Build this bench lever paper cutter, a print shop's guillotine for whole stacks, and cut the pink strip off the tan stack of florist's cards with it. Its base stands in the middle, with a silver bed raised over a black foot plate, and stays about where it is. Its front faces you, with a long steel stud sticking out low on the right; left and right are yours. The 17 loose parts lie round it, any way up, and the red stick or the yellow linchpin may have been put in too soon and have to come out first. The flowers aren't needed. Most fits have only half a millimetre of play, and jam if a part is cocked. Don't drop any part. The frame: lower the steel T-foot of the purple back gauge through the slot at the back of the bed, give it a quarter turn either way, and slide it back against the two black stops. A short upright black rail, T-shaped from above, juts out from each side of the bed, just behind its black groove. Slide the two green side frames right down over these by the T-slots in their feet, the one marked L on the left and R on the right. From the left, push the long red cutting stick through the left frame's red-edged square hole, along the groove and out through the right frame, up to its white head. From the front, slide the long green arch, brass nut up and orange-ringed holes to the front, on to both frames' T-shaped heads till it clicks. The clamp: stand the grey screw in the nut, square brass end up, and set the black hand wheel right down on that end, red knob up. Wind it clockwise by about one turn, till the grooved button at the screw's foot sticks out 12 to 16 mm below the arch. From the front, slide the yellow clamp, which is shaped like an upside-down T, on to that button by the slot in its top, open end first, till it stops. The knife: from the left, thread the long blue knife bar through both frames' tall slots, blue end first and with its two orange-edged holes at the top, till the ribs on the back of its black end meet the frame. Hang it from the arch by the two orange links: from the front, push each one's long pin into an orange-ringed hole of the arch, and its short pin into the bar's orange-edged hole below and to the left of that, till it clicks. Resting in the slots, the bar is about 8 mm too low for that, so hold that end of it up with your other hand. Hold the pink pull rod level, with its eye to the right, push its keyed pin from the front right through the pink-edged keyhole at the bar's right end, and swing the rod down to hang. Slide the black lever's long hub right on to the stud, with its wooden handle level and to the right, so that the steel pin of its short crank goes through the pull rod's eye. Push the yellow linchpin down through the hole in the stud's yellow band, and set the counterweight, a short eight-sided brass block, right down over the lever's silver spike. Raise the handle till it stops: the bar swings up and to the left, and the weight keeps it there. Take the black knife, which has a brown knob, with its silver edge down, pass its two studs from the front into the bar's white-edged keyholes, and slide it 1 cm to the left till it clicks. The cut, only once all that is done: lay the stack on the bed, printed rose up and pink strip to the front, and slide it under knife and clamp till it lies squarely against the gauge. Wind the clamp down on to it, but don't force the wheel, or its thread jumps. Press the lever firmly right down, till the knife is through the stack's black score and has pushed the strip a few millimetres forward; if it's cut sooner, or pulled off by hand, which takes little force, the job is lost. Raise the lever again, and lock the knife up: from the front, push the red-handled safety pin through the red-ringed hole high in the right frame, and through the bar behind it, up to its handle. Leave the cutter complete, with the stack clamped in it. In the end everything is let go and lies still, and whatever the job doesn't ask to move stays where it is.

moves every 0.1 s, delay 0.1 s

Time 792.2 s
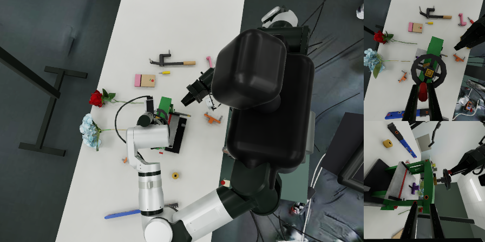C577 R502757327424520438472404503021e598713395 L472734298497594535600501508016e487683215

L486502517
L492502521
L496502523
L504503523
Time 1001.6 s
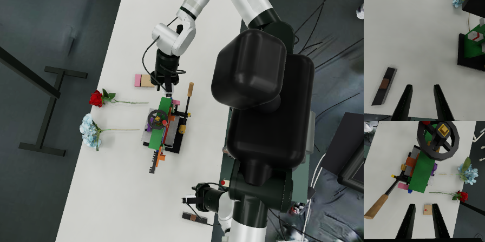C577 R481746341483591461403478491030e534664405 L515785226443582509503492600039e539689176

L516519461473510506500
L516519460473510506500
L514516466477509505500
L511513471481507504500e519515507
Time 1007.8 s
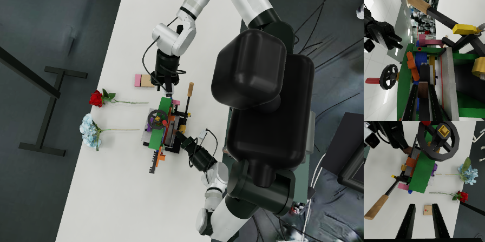C577 R481746340483591461403478491030e534664405 L495772298434499575502600503018e530725208

L498500511499503502490
L499499505
Le504501499
Le505501499
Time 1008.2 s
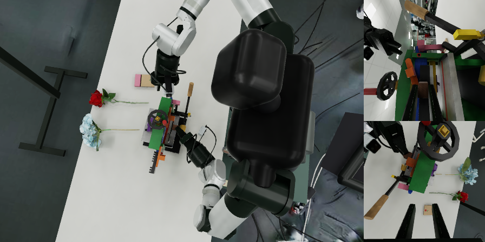C577 R481746340483591461403478491030e534664405 L494772302437498578499600501018e528726210

hold
hold
hold
L499500501
L498500499
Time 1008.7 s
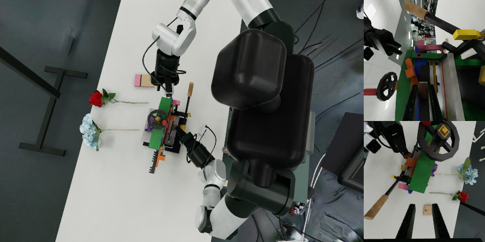C577 R481746340483591461403478491030e534664405 L494772302437498578499600501018e529726210

L498500499
L497500499
L496500500
L495500500
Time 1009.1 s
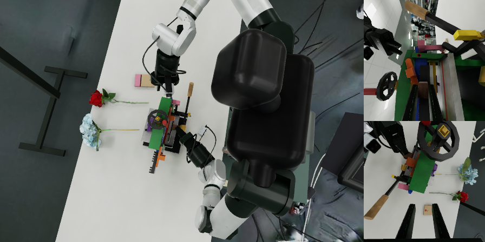C577 R481746340483591461403478491030e534664405 L494772302437498578500600502018e529726210

L495500500
L496500500
L496500500
L495500500
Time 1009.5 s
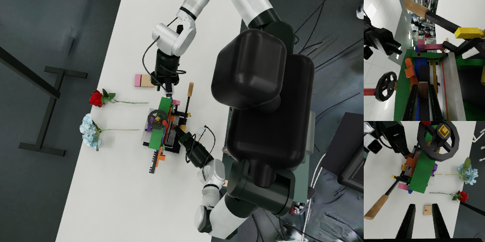C577 R481746340483591461403478491030e534664405 L493772302437498578499600502018e529726210

L495500500
L495500500
L495500500
L495500500
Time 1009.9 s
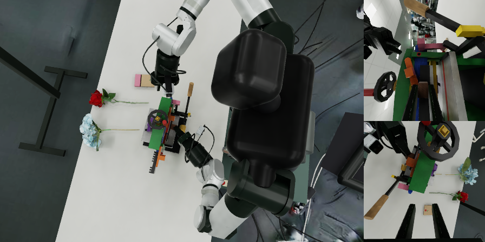C577 R481746340483591461403478491030e534664405 L492772302437498578499600502018e528726210

L495500500
L495500500
L495500501
L495500500
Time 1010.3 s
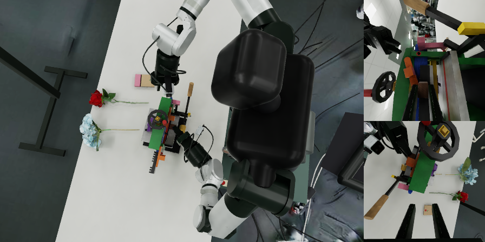C577 R481746340483591461403478491030e534664405 L491772302437498578499600502018e528726210

L496500500
L496500501
L495500501
L495500501
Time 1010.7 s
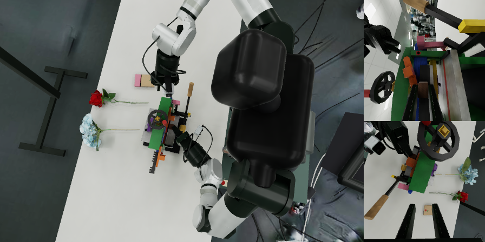C577 R481746340483591461403478491030e534664405 L490772302437498578499600501018e527726211

L495500501
L495499501
L495499501
L496500501
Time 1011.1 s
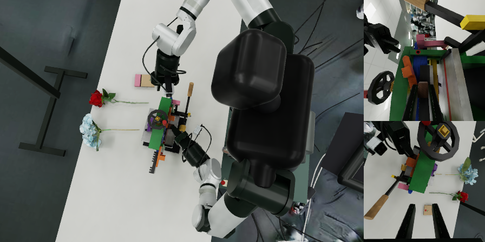C577 R481746340483591461403478491030e534664405 L489772303437498578499600501018e527726211

L496500500
L497499500
L497499500
L498500500
L498500500
L498500500
L498499500
L498499500
L498499500
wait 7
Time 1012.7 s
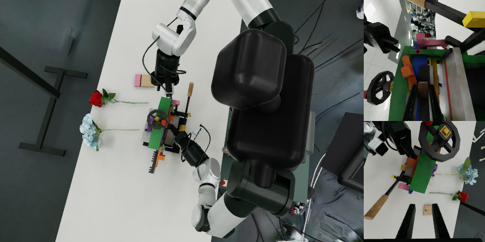C577 R481746340483591461403478491030e534664405 L488772303437498578499600501018e526725211

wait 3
L500499499
L501499499499500501490
L500499496
L499499494
L499500492
L499500491
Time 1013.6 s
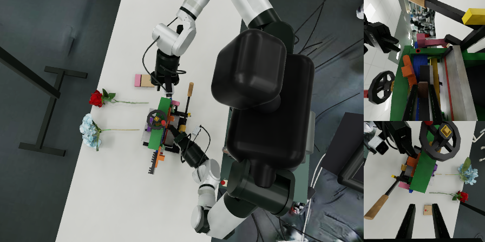C577 R481746340483591461403478491030e534664405 L488771302437499578499600501018e526725210

L499500491
L499500492
L499500494
L500500500
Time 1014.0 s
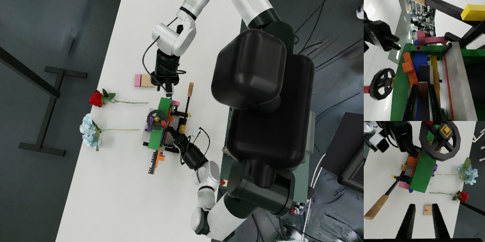C577 R481746340483591461403478491030e534664405 L487771300438499578499600501018e526724209

hold
hold
hold
hold
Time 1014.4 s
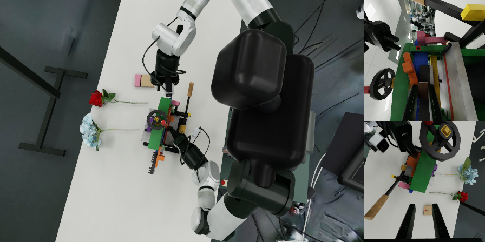C577 R481746340483591461403478491030e534664405 L487771300437499578499600500018e526724209

L500500499500500500514
L500500499500500499512
L500500499500500499510
L503501501
L503502501
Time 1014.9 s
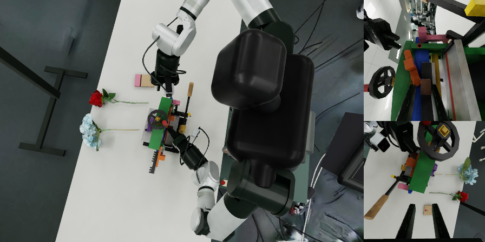C577 R481746340483591461403478491030e534664405 L486770299437498577499600501028e526724208

L503502501
L503503501
L503503500
L503502500
L503502501
L503502501
L503502501
L503502501
L503502501
L503502501
L503501501
L502501500
L502501500
L502501500
L502501500
L502501500
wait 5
R498500504502497501540 L505501494
R497500507504494503540 L511501488
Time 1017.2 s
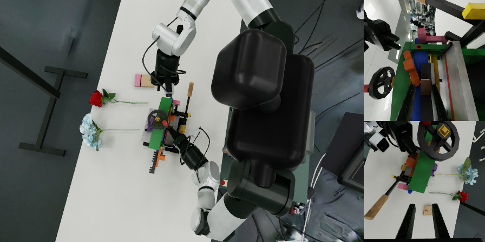C577 R481746341483591462403478490037e534664405 L487771299437499578499600501028e526724208

R495500513508488506540 L516503476502499496500
R493500518512483508523 L519504469505498492500
R491500522514480509511 L514508466508495483500
R490500523515478510500 L509509469511493476500
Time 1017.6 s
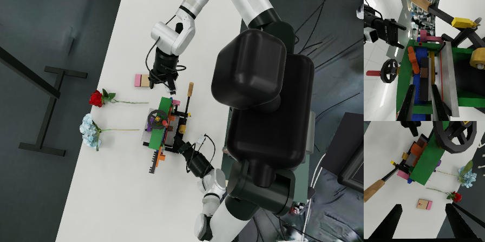C577 R479747346482594470410472468085e534663405 L494772289436501576509599506028e529721203

R490504524515478510500 L506509469512492475500
R491507524515479510500 L506509469512492475500
R491518525515479510500 L506509469512492475500
R492526524515478510500 L506509471512493475500
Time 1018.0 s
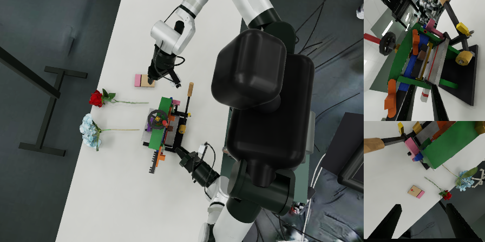C577 R475749356474595484430471435086e534663405 L496776277430513570542587526028e531717196

R494543522515479509500 L505508475510494479500
R494555520514480508500 L504507479507495484500
R497562518513480507500 L503505486505496489500
R497563518513481507500 L502503490503497492500
